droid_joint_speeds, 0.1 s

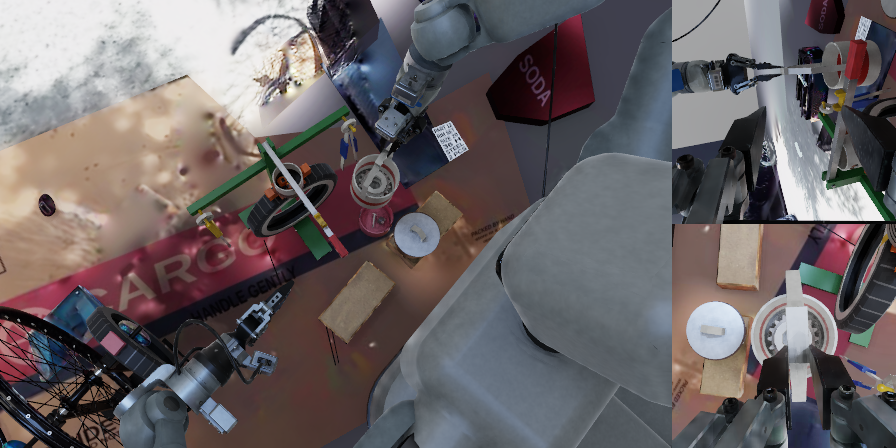R joints -99 -42 46 119 57 -10 -40, 340 -177 410, -2 36 -93, 99 14 3, 14. L joints 89 6 -21 -108 65 -46 -49, 292 161 468, 0 -97 -26, 5 26 -97, 49. Camera 152 191 1365, 17 -19 -97, -75 -66 0

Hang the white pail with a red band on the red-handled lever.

[-0.28, -0.67, 0.83, 0.52, 0.53, -0.29, 0.24, 1.00, 0.00, 0.00, 0.00, 0.00, 0.00, 0.00, 0.00, 0.51]
